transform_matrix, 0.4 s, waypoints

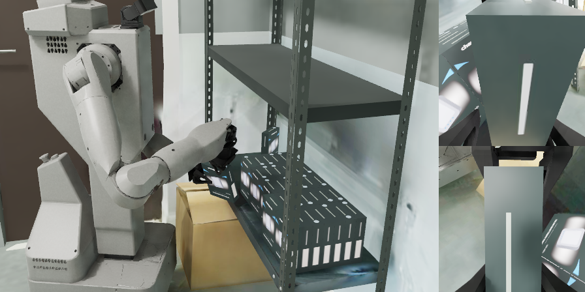R 415 -20 183, -13 45 -88, 52 79 33, 37. L 381 39 122, 86 -47 -21, -51 -79 -34, 53. Camera 599 -1686 889, -11 93 -34, 99 11 0
right matrix: -0.847 0.517 -0.125 0.415 0.415 0.789 0.453 -0.020 0.333 0.331 -0.883 0.183; gripper: 0.037
left matrix: 0.000 -0.514 0.858 0.381 -0.401 -0.786 -0.471 0.039 0.916 -0.344 -0.206 0.122; gripper: 0.053

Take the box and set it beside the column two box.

right matrix: -0.846 0.520 -0.118 0.415 0.418 0.784 0.460 -0.017 0.331 0.340 -0.880 0.186; gripper: 0.022
left matrix: 0.000 -0.518 0.855 0.382 -0.401 -0.784 -0.474 0.035 0.916 -0.343 -0.208 0.120; gripper: 0.022
